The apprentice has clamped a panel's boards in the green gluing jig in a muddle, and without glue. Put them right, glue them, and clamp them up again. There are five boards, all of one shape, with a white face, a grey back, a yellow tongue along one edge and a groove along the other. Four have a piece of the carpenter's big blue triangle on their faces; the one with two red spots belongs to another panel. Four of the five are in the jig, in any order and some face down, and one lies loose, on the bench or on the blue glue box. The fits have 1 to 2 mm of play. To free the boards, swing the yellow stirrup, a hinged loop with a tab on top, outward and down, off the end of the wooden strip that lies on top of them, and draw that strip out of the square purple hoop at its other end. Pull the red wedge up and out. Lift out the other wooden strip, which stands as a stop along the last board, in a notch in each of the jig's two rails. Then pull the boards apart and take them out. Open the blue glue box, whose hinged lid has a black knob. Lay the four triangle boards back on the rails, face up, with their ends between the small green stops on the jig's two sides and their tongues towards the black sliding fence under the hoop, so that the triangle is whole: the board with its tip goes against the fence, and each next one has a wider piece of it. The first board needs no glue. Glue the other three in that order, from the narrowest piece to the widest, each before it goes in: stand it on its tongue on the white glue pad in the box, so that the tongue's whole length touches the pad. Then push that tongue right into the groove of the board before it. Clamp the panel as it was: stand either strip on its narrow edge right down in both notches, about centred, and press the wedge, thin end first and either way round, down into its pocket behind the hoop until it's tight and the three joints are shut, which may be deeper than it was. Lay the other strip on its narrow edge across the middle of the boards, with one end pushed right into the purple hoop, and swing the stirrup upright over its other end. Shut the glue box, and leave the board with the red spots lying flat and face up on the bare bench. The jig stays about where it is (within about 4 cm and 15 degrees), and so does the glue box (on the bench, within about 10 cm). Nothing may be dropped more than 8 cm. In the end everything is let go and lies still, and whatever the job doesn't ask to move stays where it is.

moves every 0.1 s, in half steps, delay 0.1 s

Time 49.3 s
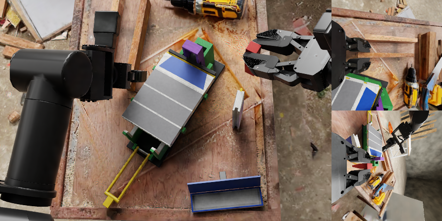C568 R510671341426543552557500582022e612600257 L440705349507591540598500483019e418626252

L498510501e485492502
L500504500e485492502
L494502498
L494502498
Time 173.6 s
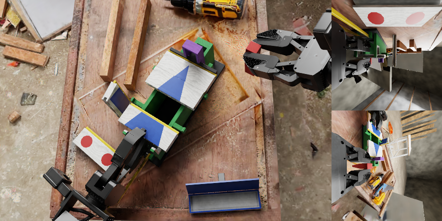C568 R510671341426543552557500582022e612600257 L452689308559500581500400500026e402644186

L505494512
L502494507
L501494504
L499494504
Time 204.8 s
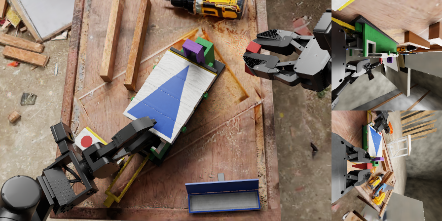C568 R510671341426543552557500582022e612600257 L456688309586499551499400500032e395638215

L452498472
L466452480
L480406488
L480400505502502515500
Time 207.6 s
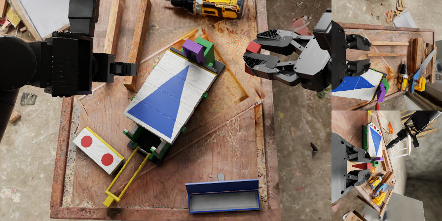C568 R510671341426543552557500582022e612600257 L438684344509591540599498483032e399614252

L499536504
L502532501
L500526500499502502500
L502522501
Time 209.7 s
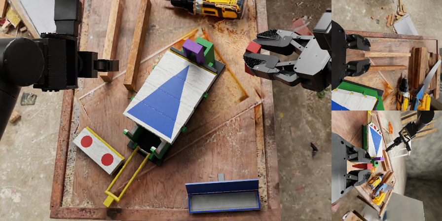C568 R510671341426543552557500582022e612600257 L423696354505591542599500488032e403611256

L504534514
L500518508
L498512508
L499512510
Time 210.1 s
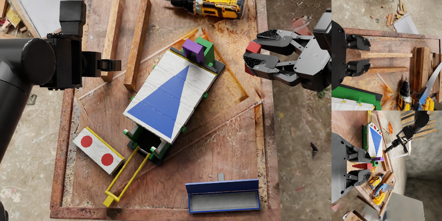C568 R510671341426543552557500582022e612600257 L423701356505591542599500487032e407611258

L500516508
L500512508
L500510506
L500510506
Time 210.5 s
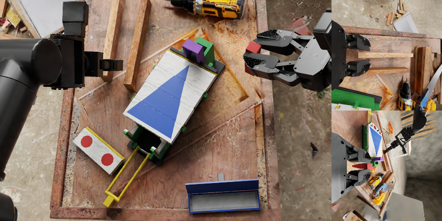C568 R510671341426543552557500582022e612600257 L424704357505591542599500487032e411611260

L500510506
L498508506
L499502504
hold
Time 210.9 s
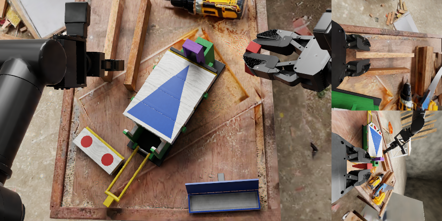C568 R510671341426543552557500582022e612600257 L424706358505591542599500487032e413610261

hold
hold
L500500500500500500477
L502502499500500500477
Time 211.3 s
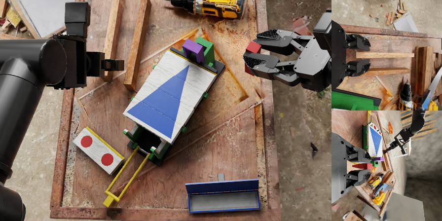C568 R510671341426543552557500582022e612600257 L424706358505591542599500487030e413610261

L502502499500500500482
L502502499501500498489
L502502499501500498488
L501502498500500500488
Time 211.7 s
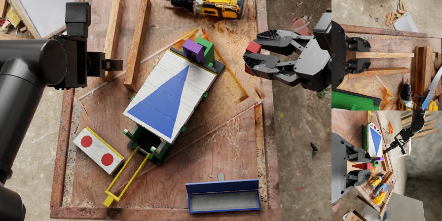C568 R510671341426543552557500582022e612600257 L424706358505591542599500487021e412610261

L501454498
L501408498
L496388501503514497490
L493398494503528497490
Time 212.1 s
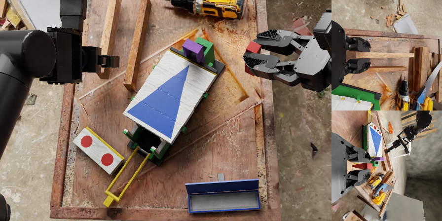C568 R510671341426543552557500582022e612600257 L425693357508591541599499483021e406607259

L486432484502534501490
L485456481501538502490
L484476477501538504490
L483480480501538504490
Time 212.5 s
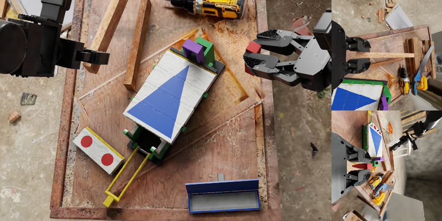C568 R510671341426543552557500582022e612600257 L423683353519591538591499458021e396600257

L485486479501538502490
L485486479501538502490
L484488477499538502490
L485486479501538502490
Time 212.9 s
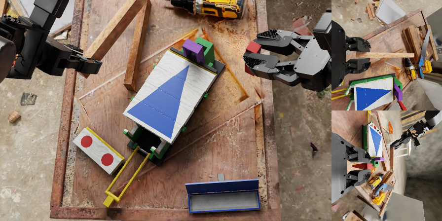C568 R510671341426543552557500582022e612600257 L422680348528591531576499434021e390595254

L485486479501538502490
L485486479500538500490
L485488479500536500490
L483488479501536502490
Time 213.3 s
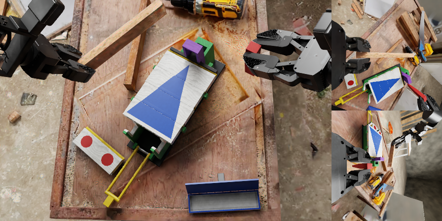C568 R510671341426543552557500582022e612600257 L420678343536590522554499416021e386592252

L488490476501536502490
L492490477502538501490
L495492476500538500490
L497494474499536502490
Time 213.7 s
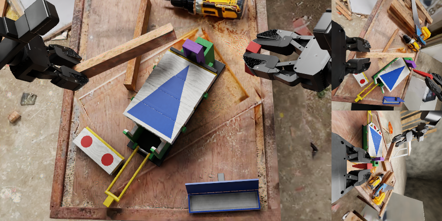C568 R510671341426543552557500582022e612600257 L419676338541591512529499404021e385591250

L505494474500536500490
L510496474500538500490e502512499
L512498472502538501490e504514501
L521500471501536498490
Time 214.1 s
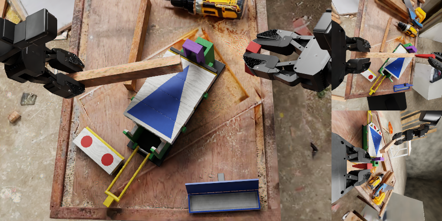C568 R510671341426543552557500582022e612600257 L421675332542591501501500400021e385591251

L523500469500536500490
L521504469500538500490
L524504467500538500490
L521504469500538500490
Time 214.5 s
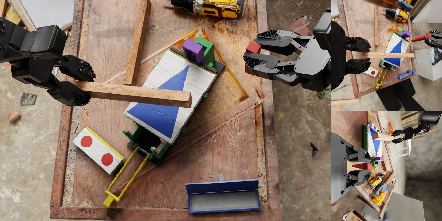C568 R510671341426543552557500582022e612600257 L426675326541591490475500403021e387593252

L524504467500538500490
L521504471500534500490
L514504481498522501490
L509512490498514501490
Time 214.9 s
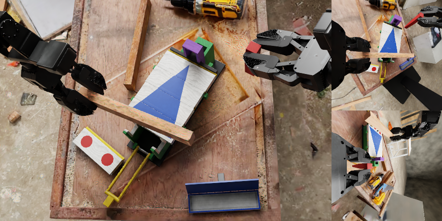C568 R510671341426543552557500582022e612600257 L429675321538591481454500411021e389594254

L507516491500510500490
L505518489500510500490
L505514491500508500490
L504514493500508500490
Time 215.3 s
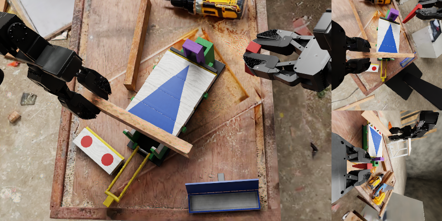C568 R510671341426543552557500582022e612600257 L431678319535591478447500415021e392595255

L504514493498506499490
L504514493498506499490
L504512493500506500490
L502506494
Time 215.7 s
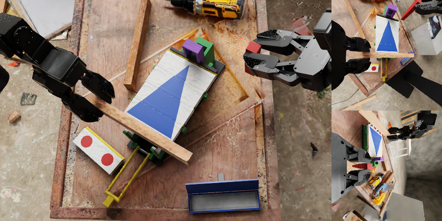C568 R510671341426543552557500582022e612600257 L432680318534591476443500418021e393596256

hold
hold
hold
hold
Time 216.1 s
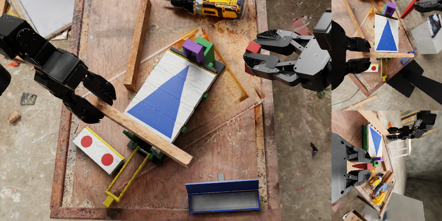C568 R510671341426543552557500582022e612600257 L432681318534591476443500418021e394597256

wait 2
L500504500
L500508500499498498490
L500514500
L504516499
L508514502
L507510506
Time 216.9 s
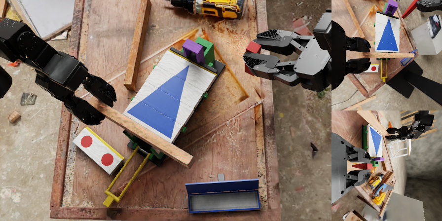C568 R510671341426543552557500582022e612600257 L432683318535590476444500417021e395598257

L503510503
L502512501
L501514498
L501516498
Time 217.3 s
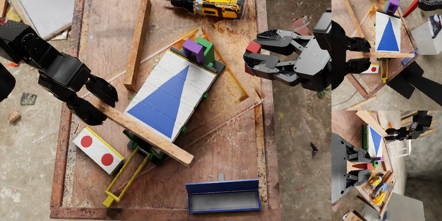C568 R510671341426543552557500582022e612600257 L432686318535590476444500417021e397600257

L501522498501502502490
L502524499
L502522499
L502514501
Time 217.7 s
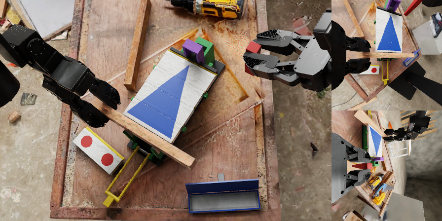C568 R510671341426543552557500582022e612600257 L432690318534591476443500418021e398601258

L502512501
L502512499
L502514499501500502490
L501514498
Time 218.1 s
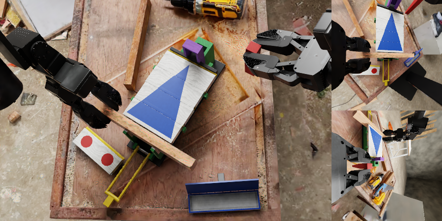C568 R510671341426543552557500582022e612600257 L432692318534591477443500418021e400603258

L501514498
L500510500
L498508499
L501506498
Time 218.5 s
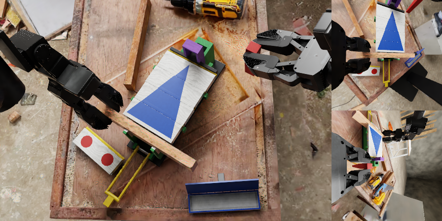C568 R510671341426543552557500582022e612600257 L432693318534591477443500418021e400603258

L501504498
L499504498
L501504498
L501504498
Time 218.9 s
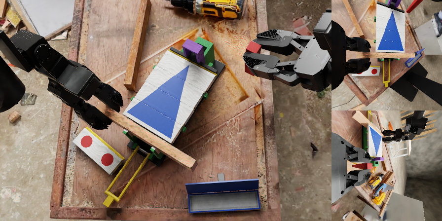C568 R510671341426543552557500582022e612600256 L432693318534591477443500418021e400603258

L501504498
L501504498
L501504498
L501504498
L501504498
L501504498
L501504498
R489482501509500513490 L501504498500500500516
R481462501516500523490 L501504498500500500516
R480470496514500523490 L490476505500500500514
R484476498513500520490 L477446514500500500506
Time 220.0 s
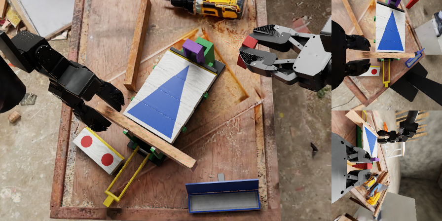C568 R507664342422528555557499582022e611603256 L432693318533591476443500418034e400602258

R484476498513500520490 L473426523
R474472505514500523490 L485444529502486494500
R461466512517500528490 L498464530501472488500
R449472525513500520490 L499478527499468487500
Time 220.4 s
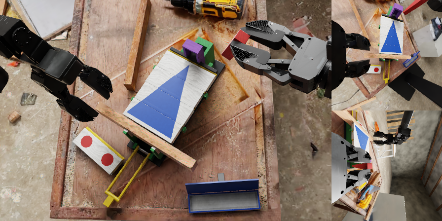C568 R501658342418508557557500582022e607612255 L429682323539590480452502413035e397599258

R443482538507500512490 L500480523499472489500
R445482538506500508490 L503484520500478492500
R471502523505500505490 L504484522501474490500
R491520508 L504480528500466485500
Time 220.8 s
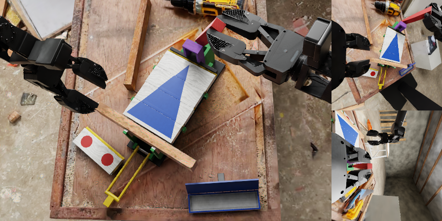C568 R492655348418500557557500582022e600621256 L429680327547587487467504406035e393598255

R502522501 L504482530500464485500
R500506500 L506488529500466485500
R498500499 L511490528500466485500
L511492528500464485500
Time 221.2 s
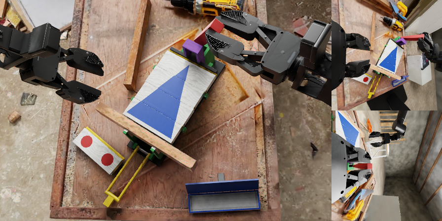C568 R492658349418500557557500582022e598624257 L430677334558581503496507400035e388599251

L513496529500464485500
L513500529500466485500e489522480
L515502527498466485500e493524481
L516502530498466485500
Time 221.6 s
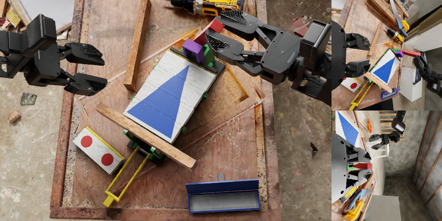C568 R492658349418500557557500582022e598624257 L433677340563575519522506403035e385601247

L517502528499468487500
L514502523501474490500
L512502516499480489500
L506502508500488494500
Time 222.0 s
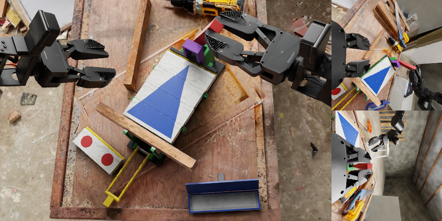C568 R492658349418500557557500582022e598624257 L435678345564571531541503409035e384604245

L504500507499490496500
L505500510500488494500
L507500512500486494500
L507502510500488494500
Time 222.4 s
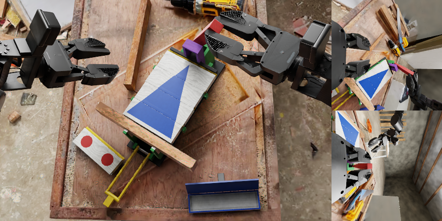C568 R491658349418500557557500582022e598624257 L436678347563569536549501413035e384605244

L507500510500488494500
L506500508499490496500
L503498503
hold
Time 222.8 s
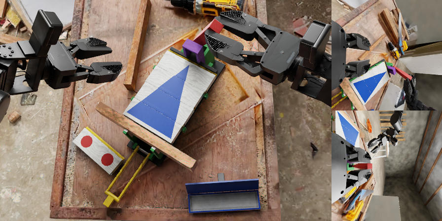C568 R491658349418500557557500582022e598624257 L437679349562567540554500416035e384606244

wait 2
R500508500497500495490
R500514500496500493490
R501512502
R501512502
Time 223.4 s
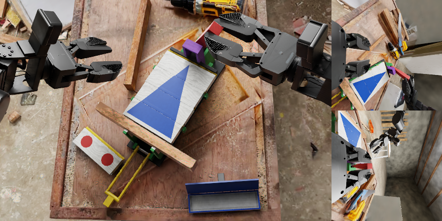C568 R491660349418503557557500582022e598623257 L437678349562567540554500416035e384606244

R502510501
hold
R507500496
R513500491
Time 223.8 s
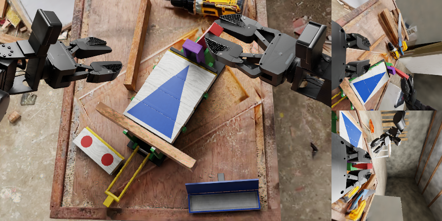C568 R491661349418503557557500582022e598623257 L437678349562567540555500416035e384606244

R502500499494500492490
R491498508488500484490
R484498512486500477490
R482498513486500477490
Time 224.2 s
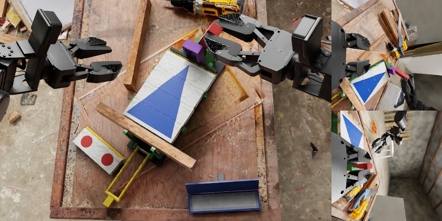C568 R490661349419515556557500582022e600619259 L437678349562567540555500416036e384606244

R487498509492500485490
R490500507493500488490
R490502507491500489490
R491498510493500488490
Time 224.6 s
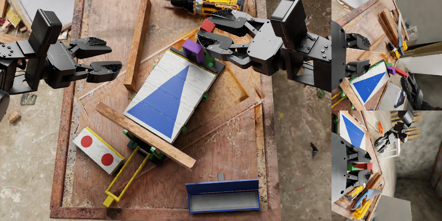C568 R487661351421527554557501582022e600616263 L437678349562567540555500416036e384606244

R496498507496500493490
R494498507496500493490
R491504508494500492490
R489502509495502490490
